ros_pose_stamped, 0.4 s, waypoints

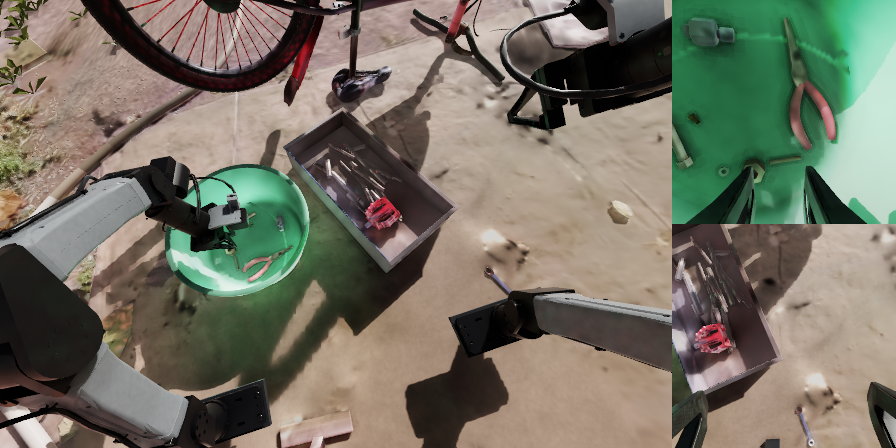R 271 -351 420, 48 1 -88, 1 -100 0, 98. L 362 226 128, -12 -25 -96, -99 0 12, 32. Camera 84 -10 687, 38 -4 -92, -29 -95 -7
right_pose: {position: {x: 0.2712, y: -0.3510, z: 0.4204}, orientation: {x: -0.969, y: -0.006, z: -0.248, w: 0.003}}
right_gripper: {position: 0.0982}
left_pose: {position: {x: 0.3617, y: 0.2263, z: 0.1275}, orientation: {x: 0.705, y: -0.695, z: 0.047, w: 0.132}}
left_gripper: {position: 0.0318}

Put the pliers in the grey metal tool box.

right_pose: {position: {x: 0.2713, y: -0.3510, z: 0.4205}, orientation: {x: -0.969, y: -0.006, z: -0.249, w: 0.003}}
left_pose: {position: {x: 0.3495, y: 0.2342, z: 0.1175}, orientation: {x: 0.702, y: -0.696, z: 0.038, w: 0.147}}
left_gripper: {position: 0.0305}
